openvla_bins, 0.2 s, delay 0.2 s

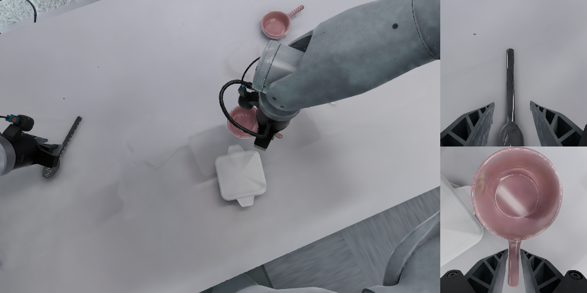R 104 -34 768, 1 28 96, 40 -88 26, 12. L -378 0 798, 16 -14 98, 93 34 -11, 37. Camera 821, 0 -28 -96

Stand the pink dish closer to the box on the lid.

127 148 119 129 126 123 0 128 128 128 128 128 128 117
